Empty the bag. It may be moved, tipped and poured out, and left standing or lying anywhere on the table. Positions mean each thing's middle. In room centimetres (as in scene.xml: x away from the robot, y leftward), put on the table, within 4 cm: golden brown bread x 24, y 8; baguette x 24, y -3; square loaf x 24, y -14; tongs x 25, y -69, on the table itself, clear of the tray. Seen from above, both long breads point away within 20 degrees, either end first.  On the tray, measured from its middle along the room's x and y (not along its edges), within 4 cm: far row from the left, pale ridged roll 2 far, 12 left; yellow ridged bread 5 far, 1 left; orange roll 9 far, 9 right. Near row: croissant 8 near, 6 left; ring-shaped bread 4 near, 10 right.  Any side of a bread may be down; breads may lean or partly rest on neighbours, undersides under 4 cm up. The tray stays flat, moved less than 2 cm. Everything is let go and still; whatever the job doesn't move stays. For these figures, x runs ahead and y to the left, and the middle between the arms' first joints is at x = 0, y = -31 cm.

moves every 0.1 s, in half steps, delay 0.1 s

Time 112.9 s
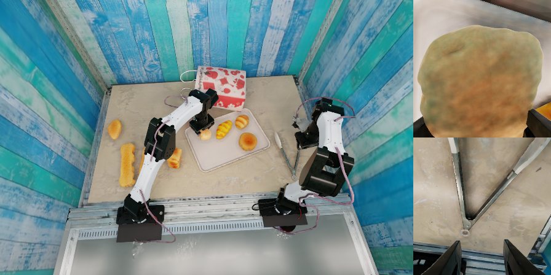C560 R595714362499600498596501527034 L487735392500600498578501563056

L510516501
L510506503
L510502501
L508502499
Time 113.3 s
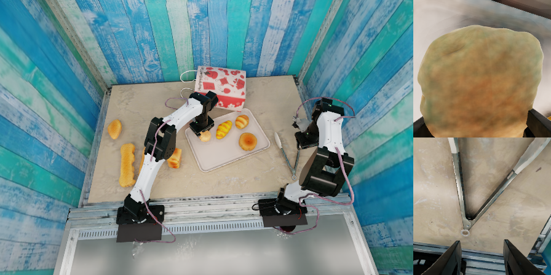C560 R595714362499600498596501527034 L487738392501600499577500563056

L508500499
L504500498
hold
hold
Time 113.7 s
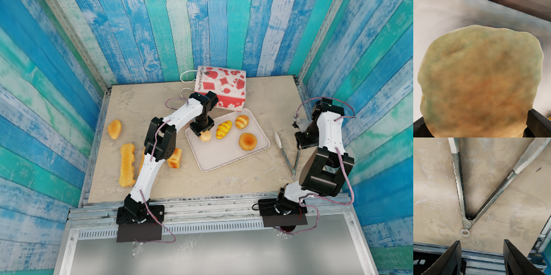C560 R595714362499600498596501527034 L487738392501600499576500565056

L502496500
L502496500
L502496500
L502496500500502500536
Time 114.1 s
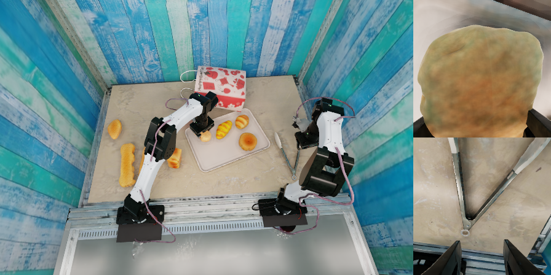C560 R595714362499600498596501527034 L487739392501600499576500565056

L502496500500502500536
L502496500500502500531
L502496500500502500511
L502496500
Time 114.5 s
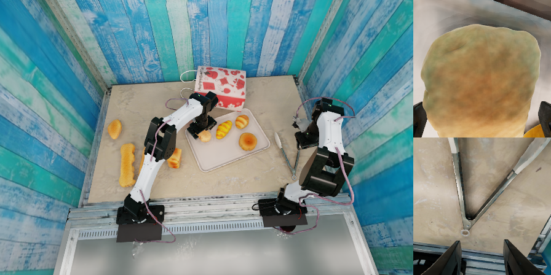C560 R595714362499600498596501527034 L487739392501600499576500565090

L502496500
L502496500
L502496502
hold
L493472489498500502500
L484448477494500504500
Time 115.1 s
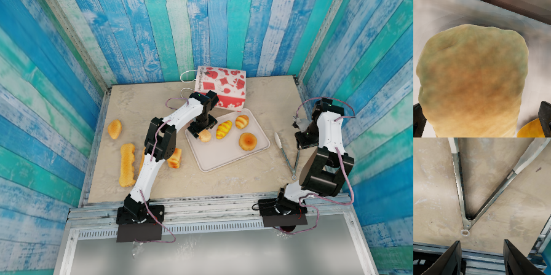C560 R595714362499600498596501527034 L488737393502600500576499565090

L481412489500502500500
L481378509513504493500
L437380514513510493500
L391392507510518495500
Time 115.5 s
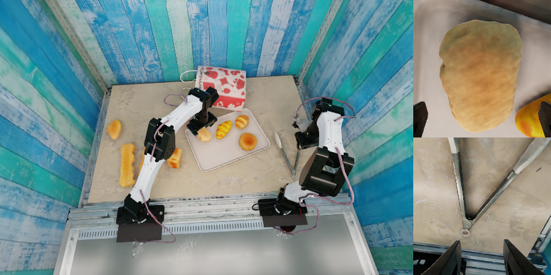C560 R595714362499600498596501527034 L487729392502600500577499564090

L343412503506522500500
L318436498500526504500
L318454498500532504500
L326464496500538504500
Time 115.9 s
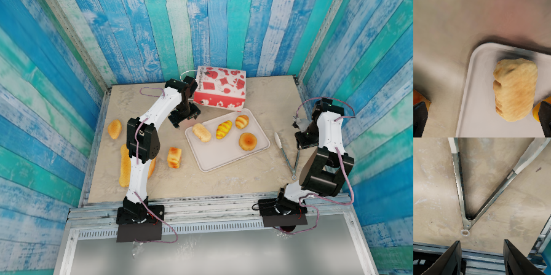C560 R595714362499600498596501527034 L465717395503600503581496558090

L330466494500540504500
L332464497502542502500
L330470494502542502500
L330476490502542504500
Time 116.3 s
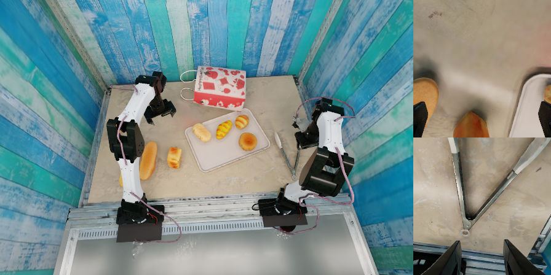C560 R595714362499600498596501527034 L437714397502600502588497547090

L333482487502542504500
L337486487502544504500
L336490489500544502500
L336494495500544502500
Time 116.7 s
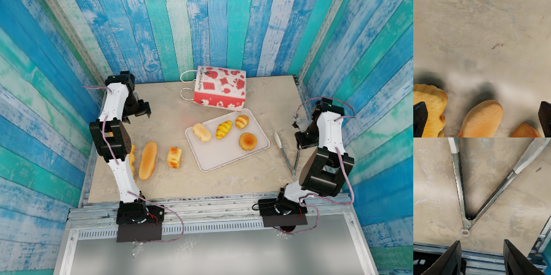C560 R595714362499600498596501527034 L410713397501600502594498533090

L341504503500542502500
L350522500496540502500
L382524500496536502500
L408518502498530502500
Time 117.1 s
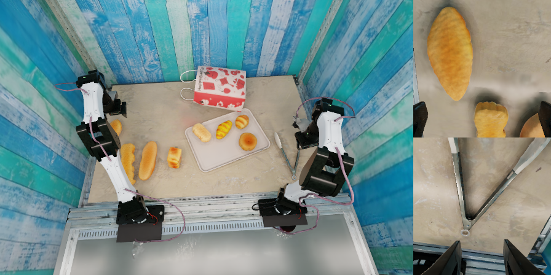C560 R595714362499600498596501527034 L384712399500600504598499518090

L450510501498522502500
L476506496498516500500
L492508493496510500500
L492510493496506500500
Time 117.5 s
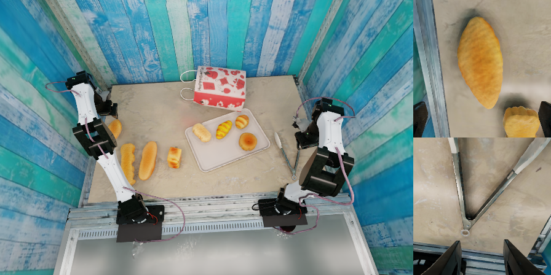C560 R595714362499600498596501527034 L375713399499600505600501509090

L492510495
L492508495
L494508498
L498508498
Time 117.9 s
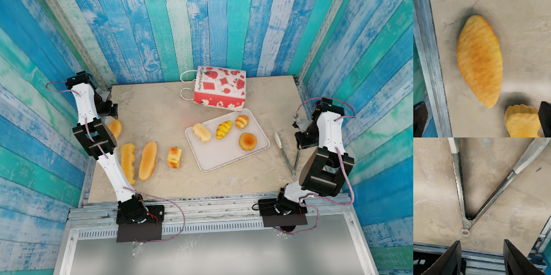C560 R595714362499600498596501527034 L375713399499600504600501506090

L498506500
hold
hold
hold
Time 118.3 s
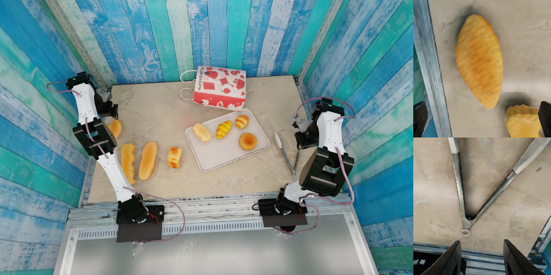C560 R595714362499600498596501527034 L375714399499600503600501506090

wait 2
L491522507504492500500
L485544517506484500500
L483578515502476500500
L483594513500470498500
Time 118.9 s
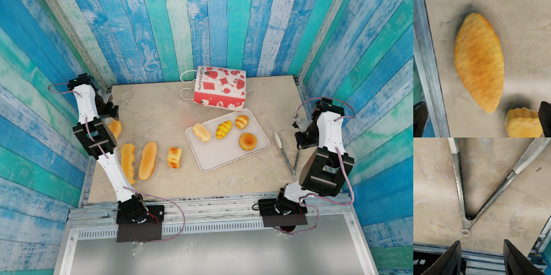C560 R595714362499600498596501528034 L375718399500600502600500508090

L485596511502474500500
L487590511502482500500
L492578505502488500500
L496566504502490500500
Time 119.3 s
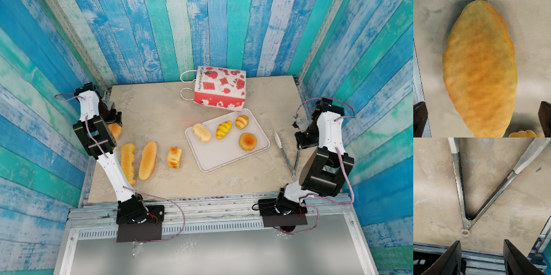C560 R595714362499600498596501528034 L374731398502600498599499516090

L496546502502492500500
L496530504504494502500
L494516506504494502500
L496514504504494502500
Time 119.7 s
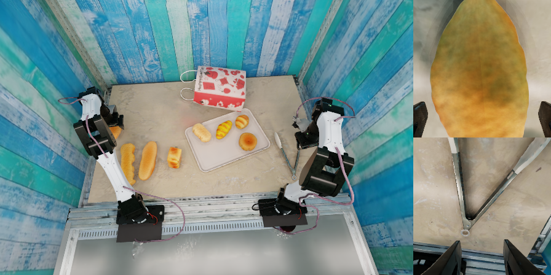C560 R595714362499600498596501528034 L374737397502600498598498517090

L496510504502494500500
L496510502502494500500
L496508502
L498508500
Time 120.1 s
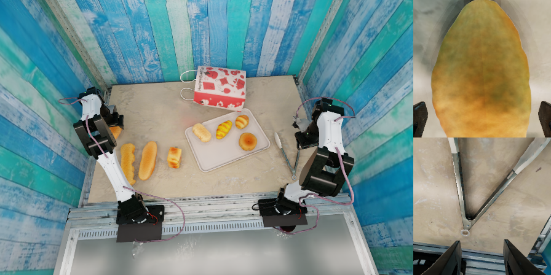C560 R595714362499600498596501528034 L374738398501600499598499519090

L500504500
hold
hold
hold
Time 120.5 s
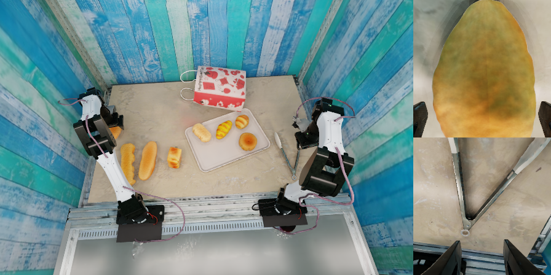C560 R595714362499600498596501528034 L373738398501600499598499520090

L502500498500500500460
L502502498500500500460
L502500500500500500460
L500498500500500500460
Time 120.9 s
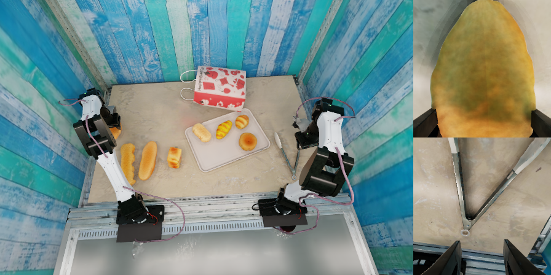C560 R595714362499600498596501528034 L373739398501600499598499520059

L500496500500500500460
L500496500500500500460
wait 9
L507470486496500498490
L514444475492500495490
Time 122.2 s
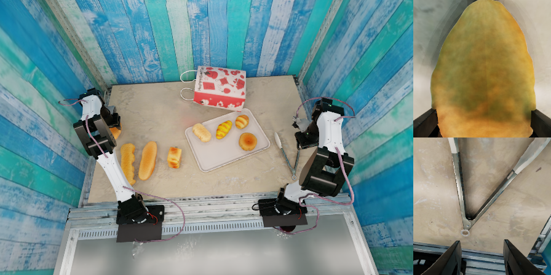C560 R595714362499600498596501528034 L374739398502600499598499520059

L507404486500500500490
L500372504510500505490
L521366509517506509490
L550372503517510509490
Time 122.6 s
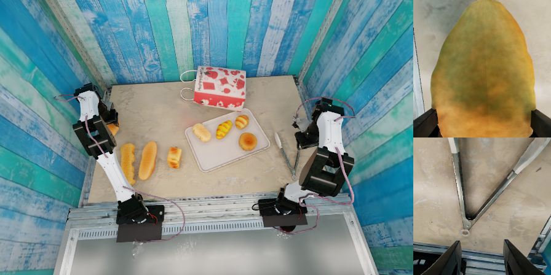C560 R595714362499600498596501528034 L373729398501600499598499520059

L604404475510518505490
L649428462502524502490
L674450454498530500490
L669458461502528502490
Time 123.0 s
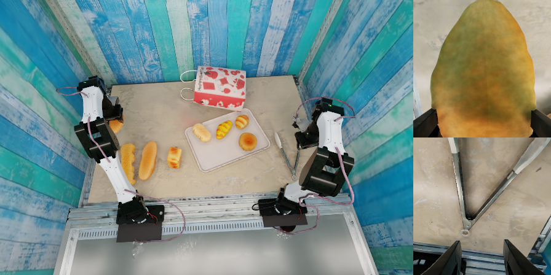C560 R595714362499600498596501528034 L389717394500600501599500511059

L659464463506526502490
L653466464508522503490
L653466468510522501490
L652470470512522501490
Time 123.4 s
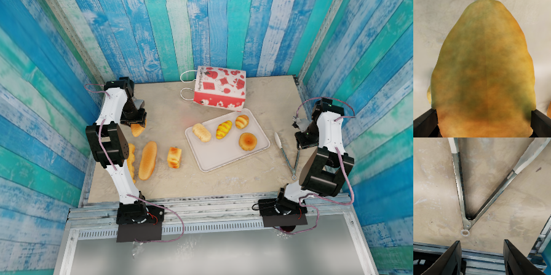C560 R595714362499600498596501528034 L416714387501600496600499494059

L655476468510522501490
L655480466510522499490
L653484466508522499490
L651488462508520499490
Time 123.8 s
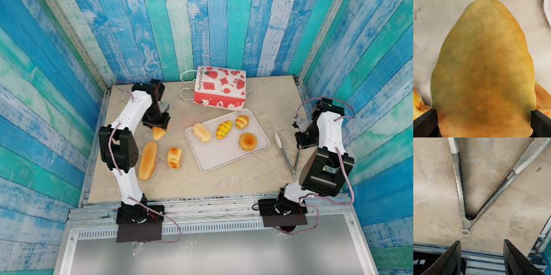C560 R595714362499600498596501528034 L443712382500600496598499478059

L651490460506520498490
L653494462504520498490
L653500466502520498490
L651510464498520500490
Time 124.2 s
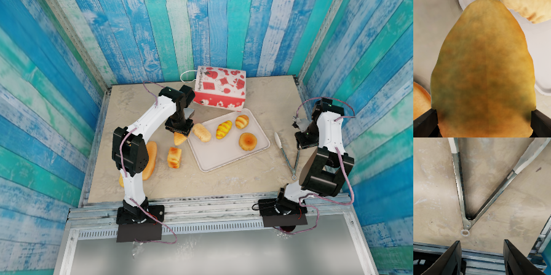C560 R595714362499600498596501528034 L469711375500600499593499463059

L657516469500520498490
L664516475504520494490
L642532482506516494490
L613552484504514494490
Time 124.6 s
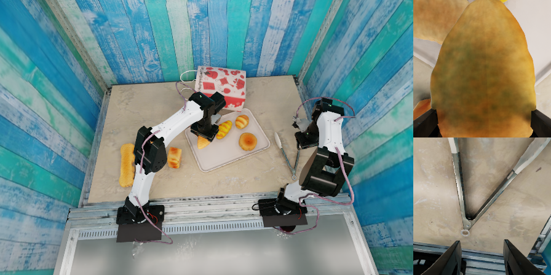C560 R595714362499600498596501528034 L495714371501600500587499451059

L563568490502506498490
L540570503
L520572507504500494490
L512576503
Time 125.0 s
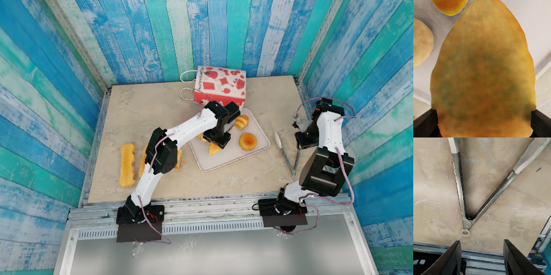C560 R595714362499600498596501528034 L505723368501600500585499447059

L508574499500500498490
L506566498500500498490
L510544501
L508532501
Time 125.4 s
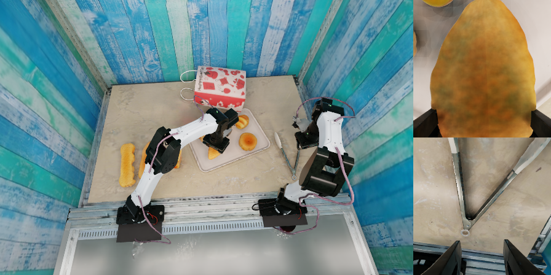C560 R595714362499600498596501528034 L504733367499600498585500447059

L510522501
L508518501
L506516498
L504518496
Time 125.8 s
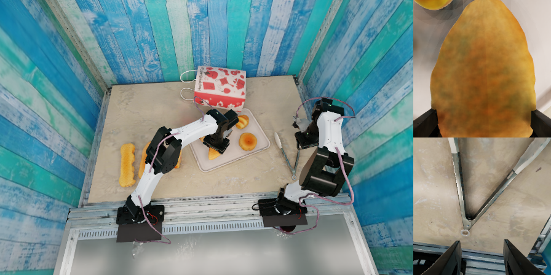C560 R595714362499600498596501528034 L504734367500600499585500447059

L504514496
L504510498
L504504498
hold
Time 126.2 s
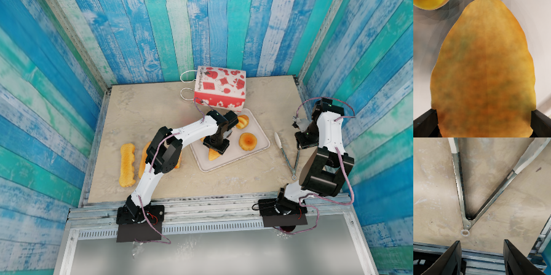C560 R595714362499600498596501528034 L504736368500600499585499447059

hold
hold
hold
L500498500500500500530
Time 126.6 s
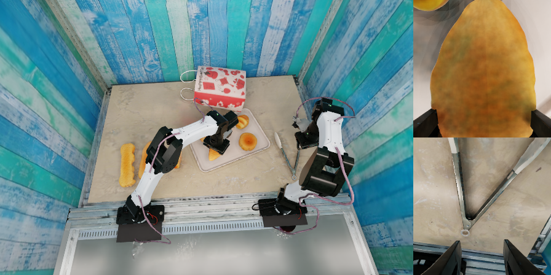C560 R595714362499600498596501528034 L504737368500600499585499447059

L500498500500500500530
L498500500500500502526
L500498500500500502506
L498498500
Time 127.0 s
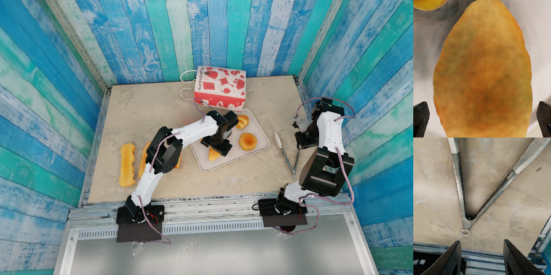C560 R595714362499600498596501528034 L504737367500600499585499447087

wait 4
L487472491496500506500
L475446480491500511500
L494412494502496504500
L514390507512492497500
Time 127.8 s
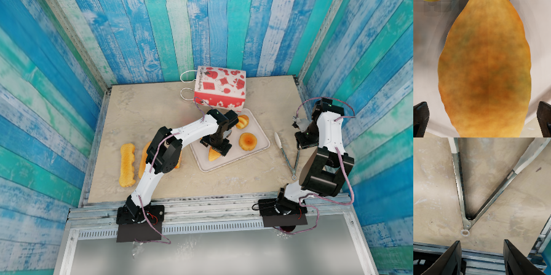C560 R595714362499600498596501528034 L504733367498600497585500447087

L524408502519480493500
L531430486522468496500
L527462462524454500500
L529470454528442498500
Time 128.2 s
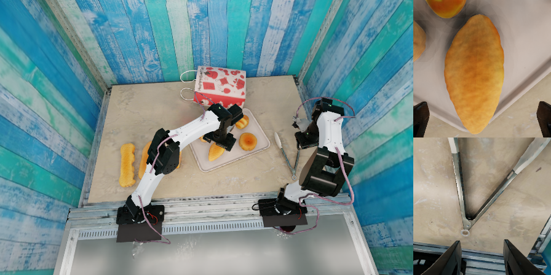C560 R595714362499600498596501528034 L508724367500600503590501456087

L527476450532432496500
L533476458539426493500
L542474465543422487500
L548476467545420483500
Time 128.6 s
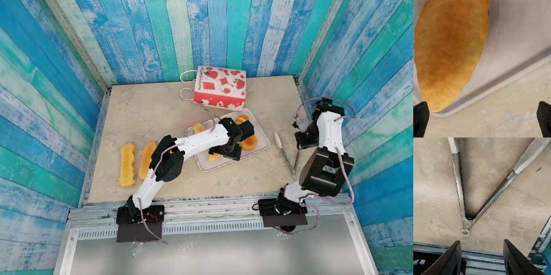C560 R595714362499600498596501528034 L513726356493599511598509483087

L554490472542420479500
L558508476538422477500
L543534493529440482500
L528554506523458488500
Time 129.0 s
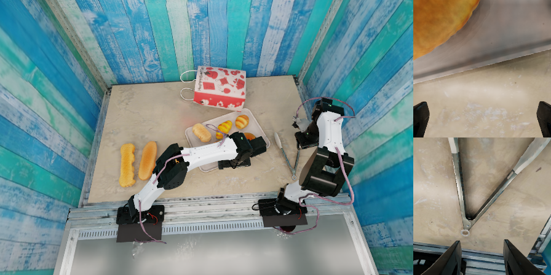C560 R595714362499600498596501528034 L521727347493597524598503518087

L513562517517474493500
L503562518512484495500
L495560520510492499500
L489558515508496503500
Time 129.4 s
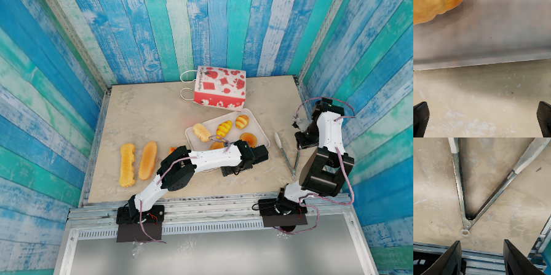C560 R595714362499600498596501528034 L523736347492596526595500531087

L493540514508498503500
L497522514508498501500
L499510516510500501500
L497504514510500501500
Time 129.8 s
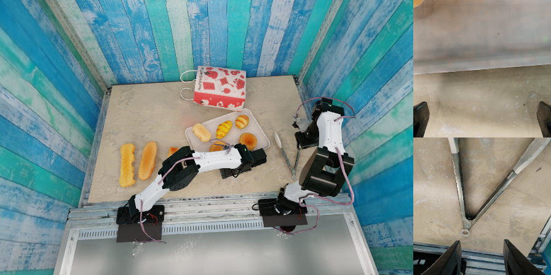C560 R595714362499600498596501528034 L522742346491596526595501532087

L495504514508500503500
L493504514508500503500
L493504510506500502500
L495504508
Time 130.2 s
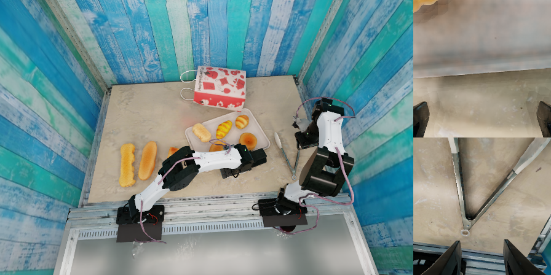C560 R595714362499600498596501528034 L522742347490595528595500532087

L498500506
L500498504
hold
hold
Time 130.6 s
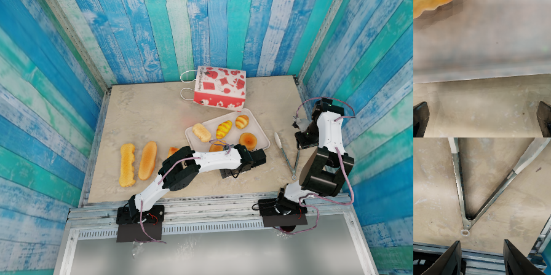C560 R595714362499600498596501528034 L522742348490595530595500532087

hold
L497500508
L495500516
L492500524
L492500526
L494500524
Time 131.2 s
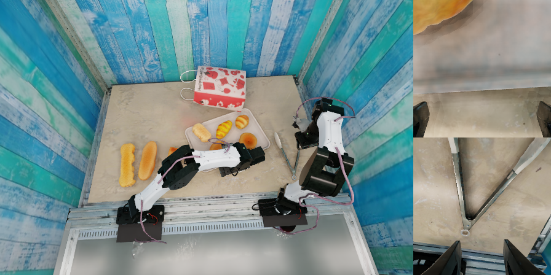C560 R595714362499600498596501528034 L521742351489595530594500534087

L497500522
L496500526
L494500532
L496500528
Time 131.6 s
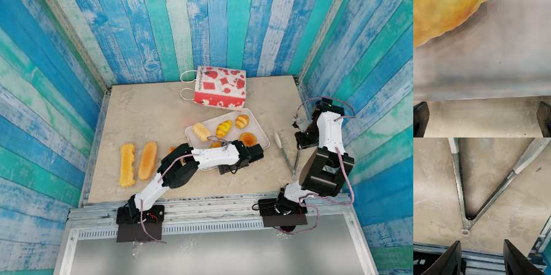C560 R595714362499600498596501528034 L519742353489595529594501533087

L499500522
L506490500
L513480481
L514460469
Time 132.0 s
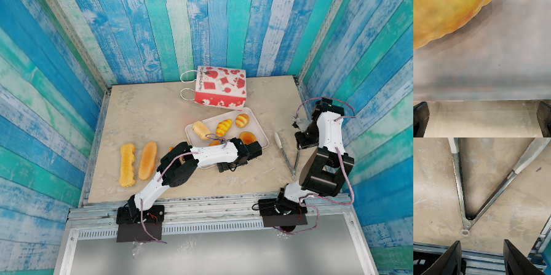C560 R595714362499600498596501528034 L519742355489595529594501534087

L513442463
L507408458
L501380460
L492358465
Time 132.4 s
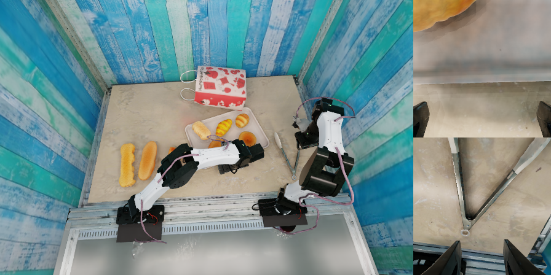C560 R595714362499600498596501528034 L519739351487595529594503533087

L486344467502500494500
L486356469503500492500
L484376469
L482412473
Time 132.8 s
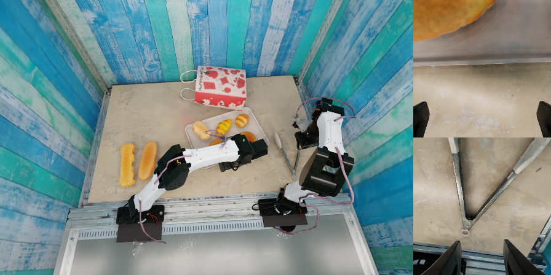C560 R595714362499600498596501528034 L519724349489595529594501533087

L488434477
L489446481
L495448484
L499446484502500494500
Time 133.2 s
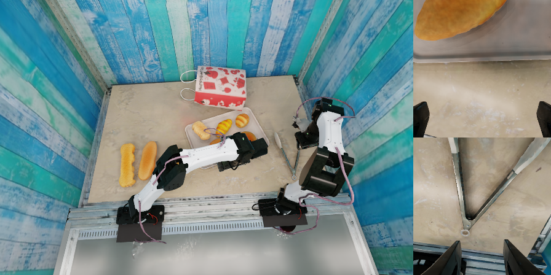C560 R595714362499600498596501528034 L517721348487595528594503533087

L501446486503500492500
L501452488503502492500
L499466492502500494500
L498484496
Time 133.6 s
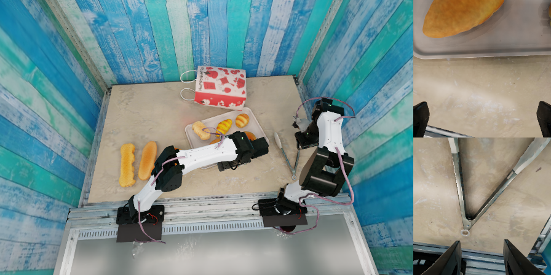C560 R595714362499600498596501528034 L518716346490595530594500533087

hold
L502510500
L502510500
L502510500
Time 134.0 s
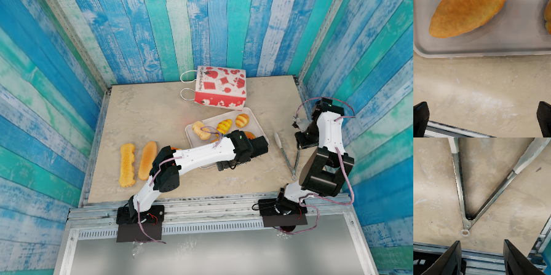C560 R595714362499600498596501528034 L517713346490595530594499533087

L502510500
L502510500
L502510502
L502510502
L502510502
L502510502
L502510502
L502510502
L502508502
L502508502
L502506502
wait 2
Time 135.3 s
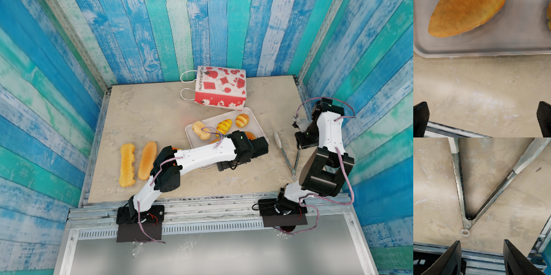C560 R595714362499600498596501528034 L517714346490595530594500533087

hold
hold
hold
hold
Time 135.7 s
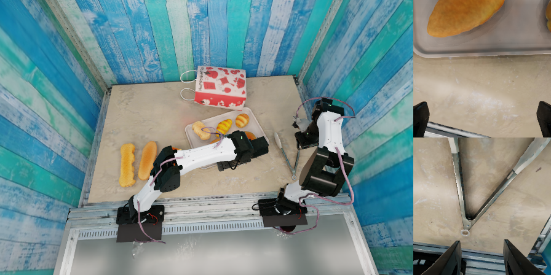C560 R595714362499600498596501528034 L517714346490595530594500533087

done
